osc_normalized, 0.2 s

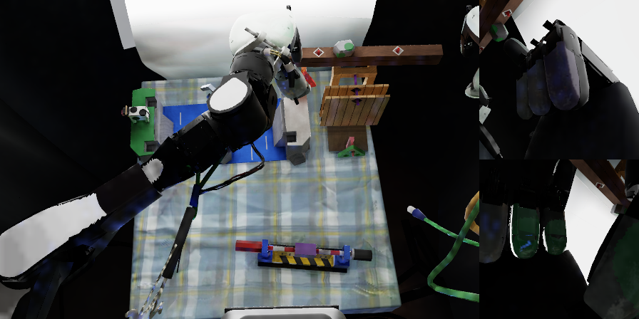R 586 -338 227, 3 47 -88, -100 1 -2, 55, tips 49 117 68, 57 40 75, 29 84 -6, 46 77 -14, 60 74 -27. L 574 -54 253, 8 -67 -74, 100 8 3, 37, tips 24 -102 80, 28 -43 85, 19 -76 9, 36 -75 -1, 51 -74 -12. Camera 165 -7 924, 36 6 -93, 1 -100 -6

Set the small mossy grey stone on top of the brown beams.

done
